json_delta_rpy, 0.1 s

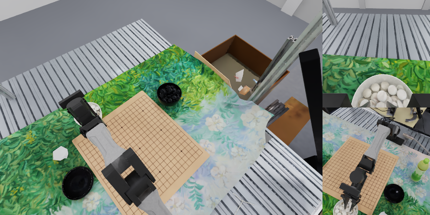R 665 55 74, 86 7 -50, 8 -100 0, 28. Camera 150 -2 805, 39 -30 -87, -61 -79 0

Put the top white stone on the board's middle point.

{"arm": {"position": {"x": 0.7, "y": -0.2, "z": -0.7}, "grip": 0.38}}
